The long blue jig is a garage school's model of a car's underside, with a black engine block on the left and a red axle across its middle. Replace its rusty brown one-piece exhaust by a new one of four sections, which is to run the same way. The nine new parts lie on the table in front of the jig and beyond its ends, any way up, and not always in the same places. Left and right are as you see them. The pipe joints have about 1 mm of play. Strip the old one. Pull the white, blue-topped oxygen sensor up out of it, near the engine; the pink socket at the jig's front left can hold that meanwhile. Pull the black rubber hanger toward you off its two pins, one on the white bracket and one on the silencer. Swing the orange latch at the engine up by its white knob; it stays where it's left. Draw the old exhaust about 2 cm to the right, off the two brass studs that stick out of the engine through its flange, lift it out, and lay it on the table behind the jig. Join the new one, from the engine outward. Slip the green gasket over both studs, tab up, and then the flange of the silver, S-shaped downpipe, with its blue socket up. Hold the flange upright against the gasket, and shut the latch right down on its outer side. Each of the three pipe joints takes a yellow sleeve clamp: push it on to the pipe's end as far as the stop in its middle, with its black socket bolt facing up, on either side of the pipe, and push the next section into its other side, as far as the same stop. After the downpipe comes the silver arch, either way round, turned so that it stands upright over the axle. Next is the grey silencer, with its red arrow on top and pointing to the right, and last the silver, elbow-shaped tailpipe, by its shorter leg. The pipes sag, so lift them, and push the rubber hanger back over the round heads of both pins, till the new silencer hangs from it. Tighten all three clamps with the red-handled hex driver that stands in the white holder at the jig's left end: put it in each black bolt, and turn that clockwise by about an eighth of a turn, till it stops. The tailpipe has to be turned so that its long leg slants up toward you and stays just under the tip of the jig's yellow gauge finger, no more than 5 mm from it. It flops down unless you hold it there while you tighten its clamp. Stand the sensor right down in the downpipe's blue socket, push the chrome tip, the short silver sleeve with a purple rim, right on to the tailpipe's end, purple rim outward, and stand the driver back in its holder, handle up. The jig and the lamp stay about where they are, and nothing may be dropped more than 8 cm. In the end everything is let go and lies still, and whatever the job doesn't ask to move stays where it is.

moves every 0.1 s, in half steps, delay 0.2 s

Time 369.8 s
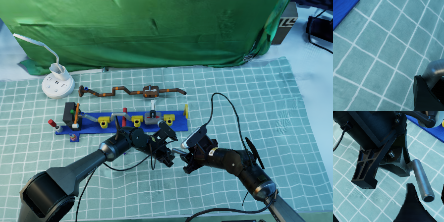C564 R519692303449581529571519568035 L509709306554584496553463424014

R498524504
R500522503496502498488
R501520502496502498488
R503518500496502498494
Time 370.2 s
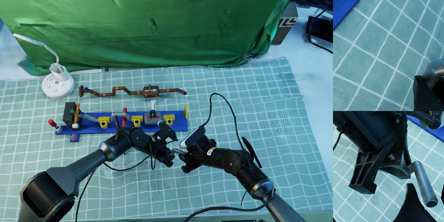C564 R518693304449581529571520568030 L509709306554584496553463424014

R503518500
R503518500
R503518500
R502514499
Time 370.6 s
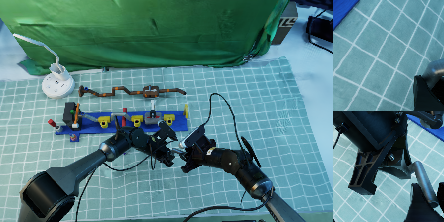C564 R518694304450581529571520568024 L509709306554584496553463424014

R502508499
R500504500500500500496
hold
hold
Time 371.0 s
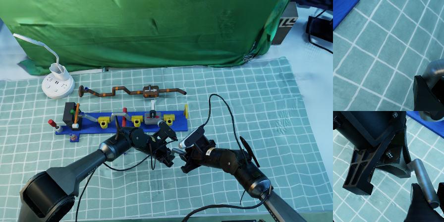C564 R518695304450582529572520567023 L509709306554584496553463424014

hold
hold
hold
R500500500500500500485
R500500500500500500485
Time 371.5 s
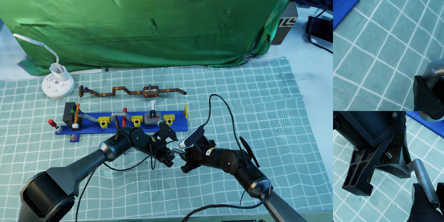C564 R518695304450582529572520567018 L509709306554584496553463424014

R500500500500500500492
R500500500500500500492
R500500500500500500492
hold
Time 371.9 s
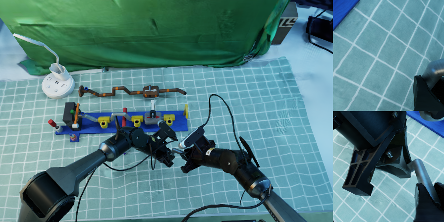C564 R518695304450582529572520567014 L509709306554584496553463424014

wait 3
L500500500500500500516
L500500500500500500516
L500500500500500500512
hold
hold
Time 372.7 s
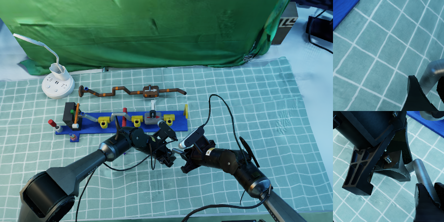C564 R518695304450582528572520567014 L509709306554584496553463424028

hold
L494490502
L487482502
L478466501
L471452501
L472452498
L474458499
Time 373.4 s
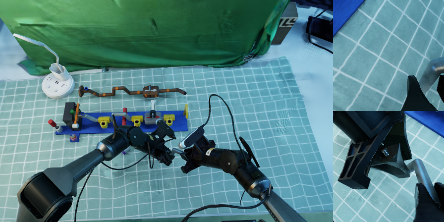C564 R518695304450582528572520567014 L506706307554584497553462424028

L484472499
L493482500
L497488500
L497490500
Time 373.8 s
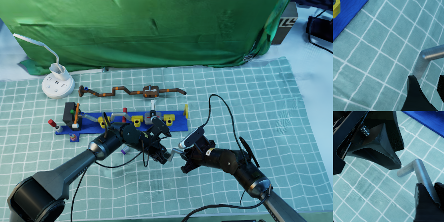C564 R518695304450582528572520567014 L504702307554584496553462424028

L497490500
L497490500
L498492501
L498494501
hold
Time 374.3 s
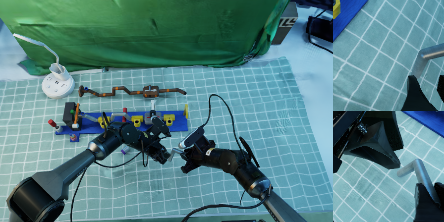C564 R518695304450582528572520567014 L503701307554584496553463424028

hold
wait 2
R504502492498506504490
R507502485493512507490
R515508477484526516490
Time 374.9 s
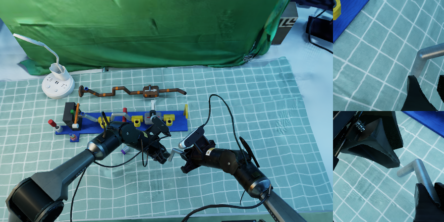C564 R518696303450582528572521567015 L503701307554584496553463424028

R520508473479538525490
R525510480473548531490
R527512490471552535490
R527512507470554537490
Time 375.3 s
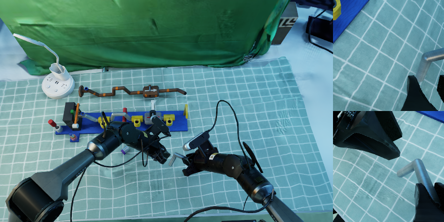C564 R521699299447580527578535551015 L503701307554584496553463424028

R527512517470554537490
R524512534470552537490
R524516544467550536490
R522518561467550536490
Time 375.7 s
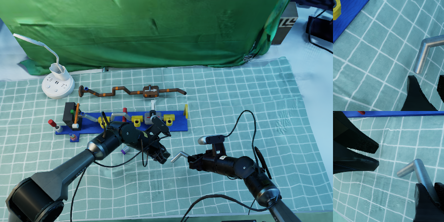C564 R526701303442574534581556517015 L503701307554584496553463424028

R520516572468548538490
R517508589470546537490
R516502597472546537490
R512500592476540532490
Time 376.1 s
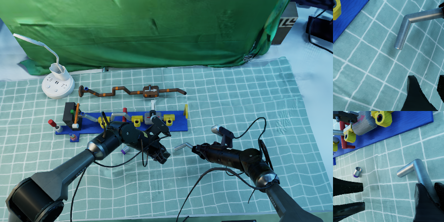C564 R530705314439570538570570483015 L503701307554584496553463424028

R510500586479534530490
R504496571485524523490
R503494559488518521490
R498492546492512516490
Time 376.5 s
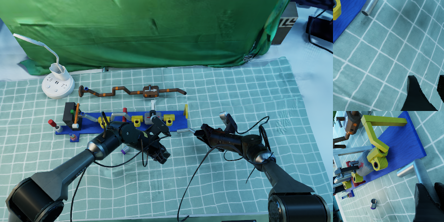C564 R533707329439567543553574460015 L503701307554584496553463424028

R495490538494508512490
R491490531497504510490
R487490529499502508490
R484490522
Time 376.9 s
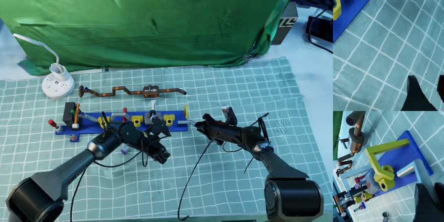C564 R533708337439565544546575453015 L503701307554584496553463424028

R486488518
R487488509
R491490504
R491492501
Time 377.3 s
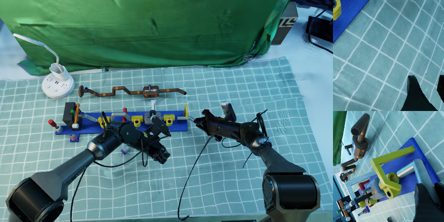C564 R532708339438565545545576453015 L503701307554584496553463424028

R494492502
R494492502
R494490502
R493492500
R493494497
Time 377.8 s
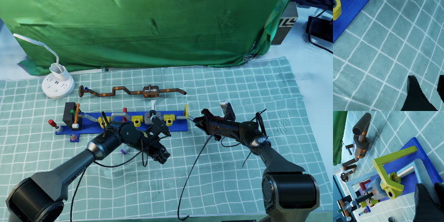C564 R532707340438565545545576453015 L503701307554584496553463424028

R495496496
hold
hold
hold
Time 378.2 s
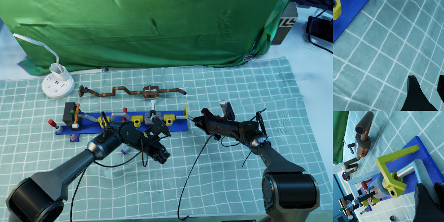C564 R531707340437564544545576453015 L503701307554584496553463424028

hold
R498498501
R497496500
R496496498499498498490
R496494498
R497494500
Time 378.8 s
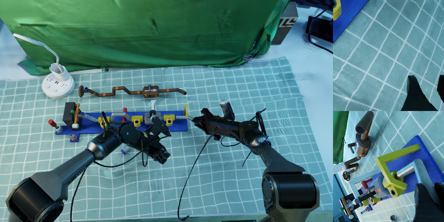C564 R531707340437564544544576452015 L503701307554584496553463424028

R499496498
R500496500
R499496498
R496496498
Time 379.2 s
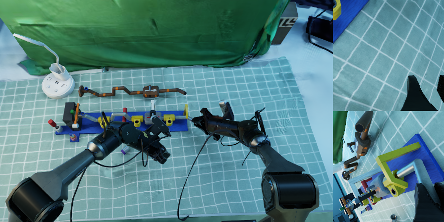C564 R530707339437564543545576452015 L503701307554584496553463424028

R496496498
R496496498
R496496498
R496498498
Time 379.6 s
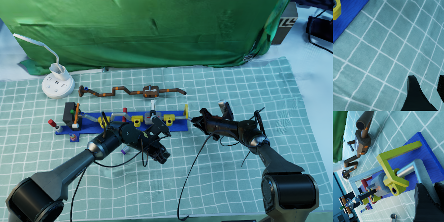C564 R530706339436564543545576453015 L503701307554584496553463424028

hold
hold
R504500499
R503500500
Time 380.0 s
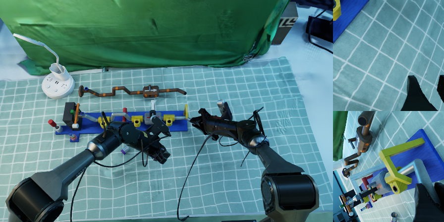C564 R529706339436564542545576453015 L503701307554584496553463424028

hold
R500504500
R497504500
R493502497
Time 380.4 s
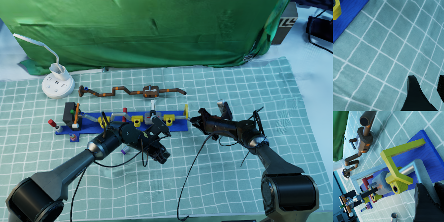C564 R529706339437564543546576453015 L503701307554584496553463424028

R490500497
R488500497
R486500498
R486500498
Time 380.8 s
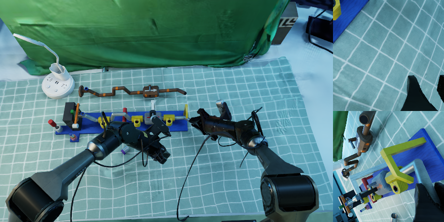C564 R527706339437565543546576454015 L503701307554584496553463424028

R485500496499502498490
R487500495
R487500495
R489502495
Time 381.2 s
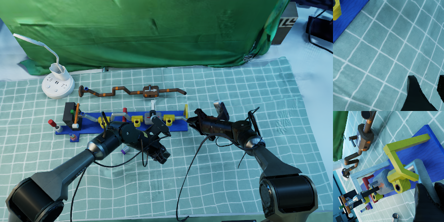C564 R525705338438565543546575453015 L503701307554584496553463424028

R492502496
R492502496
R494502495
R494502495
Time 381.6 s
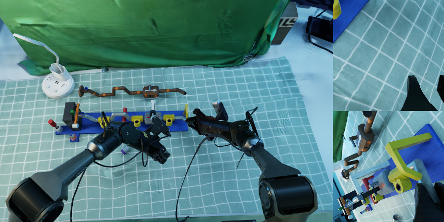C564 R525705338439565544546575453015 L503701307554584496553463424028

R494502495
R494502495
R494502495
R494500495
R494500495
R494500495
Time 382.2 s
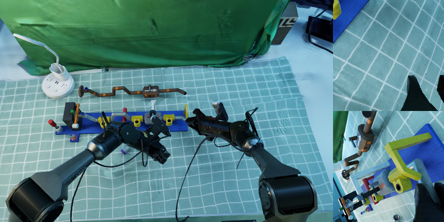C564 R524705338439565544546575452015 L503701307554584496553463424028

R495500496
R495500496
R495500496
R495500496
R495500496
R495500496
R495500496
R496500498
R496500498
R496500498
R496500498
R496500498
R496500498 L482498498501498502500
R496500498 L463496500504496502500
R496500498497498502490 L419494497507492503500
R496500498495498503490 L383496498510488503500
R496500498494496505490 L356494502512486503500
R496500498492494506490 L347492506517484503500
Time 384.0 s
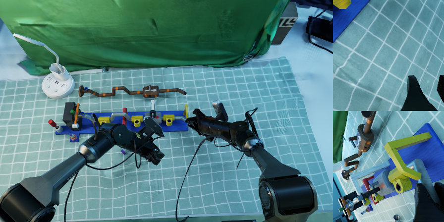C564 R524706338439566544545575451015 L492699306553585500556465425028

R496500498492494506490 L344492509518484502500
R494500499490494507490 L344492509518484502500
R493500497490494507490 L344494513516484501500
R492500496490494507490 L344494513516484501500
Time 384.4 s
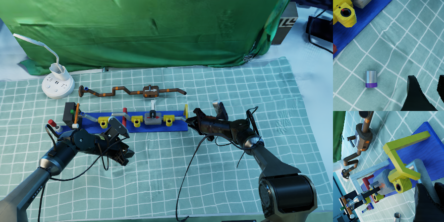C564 R525706338437566541545574450015 L465696309551585516565474429028

R492500496492494506490 L348498518517484503500
R491498494494494505490 L350498521518484502500
R491500494496496505490 L352502530520482500505
R491500494496496505490 L355504538520482500505
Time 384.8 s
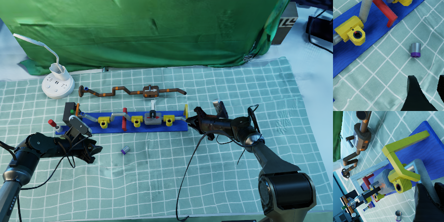C564 R525706339436567539544573448015 L438694313546583530574483435028

R491500494496496505490 L363508546520480500505
R491498494498496504490 L371512553520480500500
R491498494 L389512558520480500500
R492498496 L400514560520482500500
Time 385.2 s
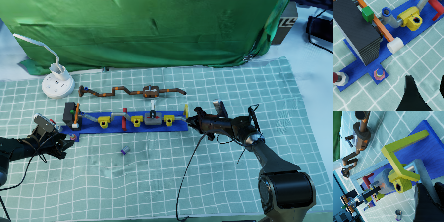C564 R525706338436566538544573447015 L413694319540579545582491443035

R492498496 L416516558518482502500
R491498494 L429518556516484501500
R492498496 L448516547513486501505
R492498496 L462516540510488500505
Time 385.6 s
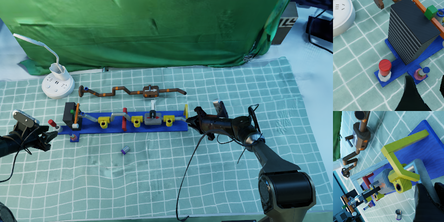C564 R525706338436566538544573447015 L398696329534574558587498451036

R492498496 L477514529507492500500
R491498494 L484512522504494499500
R492498496 L489510513
R492498496 L493510507
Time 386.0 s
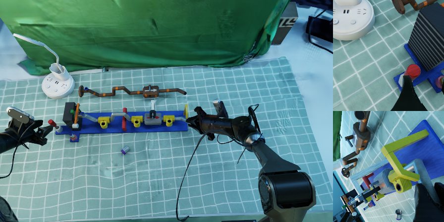C564 R525706338435566538544573447015 L394697333532572562589501454039

R492498496 L496510505
R492498496 L496510505
R491498494 L495510503
R492498496 L497510502
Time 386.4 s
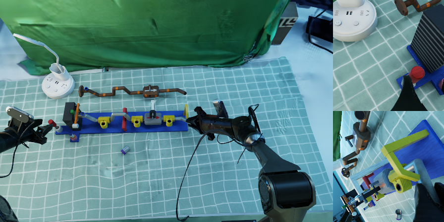C564 R525706338435566538544573447015 L394697333531571563589501455039

R492498496 L497508502
R492498496 L498504501
R492498496
R492498496
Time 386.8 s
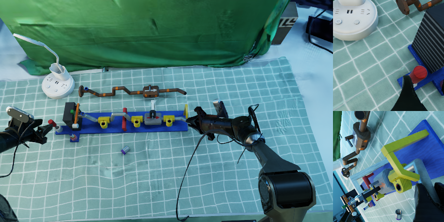C564 R525706338435566538544573447015 L393698334531571563589500455039

R492498496
R492498496
R492498496
R492498496 L503506505
R492498496 L506512508
R492498496 L508520514500500497500
R492498496 L510522515
R492498496 L513520515
R492498496 L513516511
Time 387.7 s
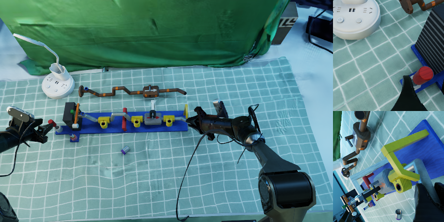C564 R525706338435566538544573447015 L393700335531571563590500456039

R492498496 L511514509
R492498496 L511514509500502497500
R492498496 L511514509
R492498496 L513512508
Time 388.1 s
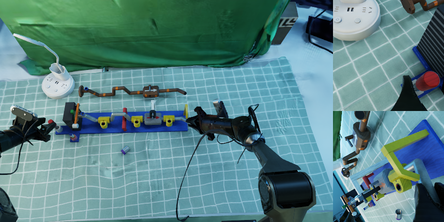C564 R525706338435566538544573447015 L394703337531571564590500456039

R492498496 L512510506
R492498496 L511508505499502498488
R492498496 L508506501499502498488
R492498496 L508502501500502500493
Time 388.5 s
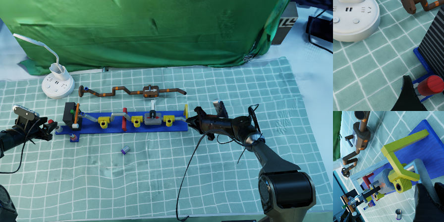C564 R525706338435566538544573447015 L394704338532570564590499456034

R492498496 L507500500
R492498496 L507500500
R492498496 L509500499
R492498496 L507500500499502498495
